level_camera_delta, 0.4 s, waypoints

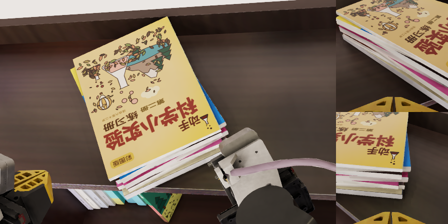R -99 635 331, -41 32 86, 90 -1 43, 0. L -368 630 355, 48 32 82, 86 -2 -50, 0. Camera 1115, -24 80 55, 96 29 0

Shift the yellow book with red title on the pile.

R498494586500522506500 L480520573495502496500
